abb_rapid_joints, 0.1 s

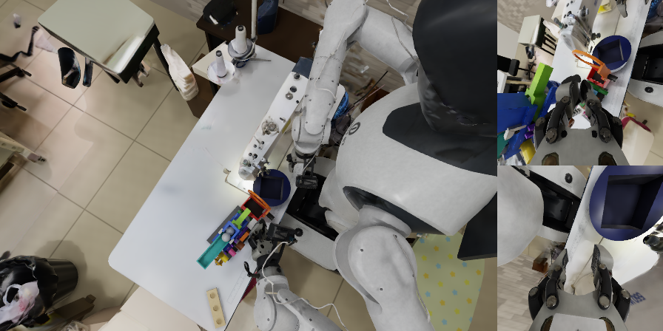R joints 3 -73 -24 -118 -15 -8 60, 176 28 129, -16 20 -97, 91 41 -7, 45. L joints -9 50 35 -137 94 -34 29, 207 291 254, 54 -65 -54, -83 -28 -49, 0. Camera 237 308 1017, 12 -21 -97, -87 -50 0
T_ROB_R: MoveAbsJ [3.3,-73.1,-24.0,-118.4,-15.2,-8.2,59.7], vmax, fine, tool0;
T_ROB_R: g_MoveTo 45.2;
T_ROB_L: MoveAbsJ [-8.8,49.6,34.6,-136.6,94.2,-33.7,29.4], vmax, fine, tool0;
T_ROB_L: g_MoveTo 0.0;

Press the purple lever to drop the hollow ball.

T_ROB_R: g_MoveTo 46.2;
T_ROB_L: MoveAbsJ [-9.6,47.8,38.2,-136.0,95.3,-31.8,28.1], vmax, fine, tool0;
